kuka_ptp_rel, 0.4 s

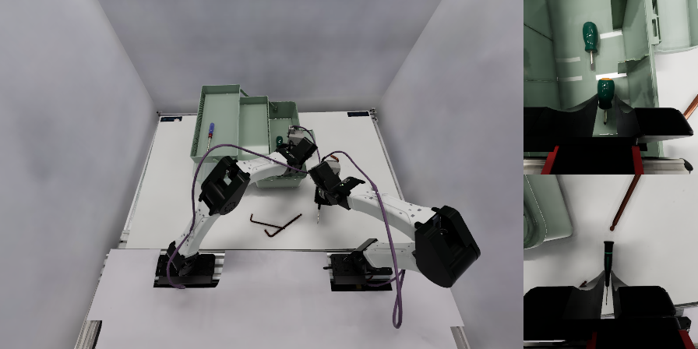R joints 34 75 39 -30 21 38, 236 -190 66, 52 -7 -85, -14 -99 0, 10. L joints -52 135 105 -24 -35 -31, 416 -72 55, 75 0 -66, -9 -99 -10, 31. Camera -119 23 854, 51 2 -86, 0 -100 -2

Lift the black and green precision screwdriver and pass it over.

R: GRIP(3.1)
L: PTP_REL {A1 0.12, A2 -0.06, A3 -0.24, A4 0.25, A5 0.11, A6 0.26}
L: GRIP(20.6)
